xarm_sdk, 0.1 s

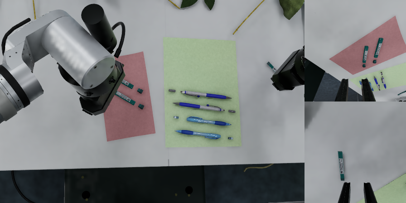R 336 -298 59, 2 3 -100, -72 69 0, 21. L 262 155 115, -15 -27 -95, 87 -49 0, 21. Camera 142 201 860, 14 -19 -97, -1 -98 19
right.set_servo_cartesian([335.7, -297.9, 59.5, 179.7, 2.0, -133.6])
right.set_gripper_position(206)
left.set_servo_cartesian([261.7, 154.6, 114.7, 180.0, 18.1, 60.7])
left.set_gripper_position(205)

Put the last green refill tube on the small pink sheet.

right.set_servo_cartesian([337.9, -306.8, 56.4, 179.7, 1.3, -134.0])
right.set_gripper_position(210)
left.set_servo_cartesian([261.7, 154.6, 114.8, 180.1, 18.1, 60.7])
left.set_gripper_position(217)
